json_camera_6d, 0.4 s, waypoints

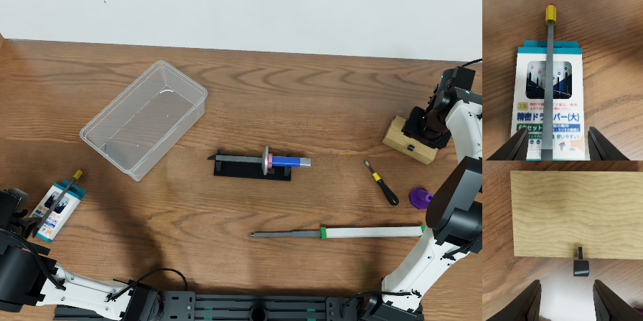R 451 -64 943, 9 18 98, 87 46 -17, 35. L -490 133 849, 28 -20 94, 90 41 -18, 40. Camera 933, 2 -41 -91
{"right": {"position": [0.451, -0.064, 0.943], "rotation": [0.482, -0.869, 0.113, 0.871, 0.461, -0.169], "gripper": 0.035}, "left": {"position": [-0.490, 0.133, 0.849], "rotation": [0.346, -0.891, -0.295, 0.895, 0.407, -0.179], "gripper": 0.040}}

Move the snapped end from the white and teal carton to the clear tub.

{"right": {"position": [0.455, -0.059, 0.950], "rotation": [0.493, -0.862, 0.117, 0.863, 0.468, -0.189], "gripper": 0.034}, "left": {"position": [-0.492, 0.131, 0.854], "rotation": [0.349, -0.878, -0.328, 0.895, 0.416, -0.160], "gripper": 0.040}}
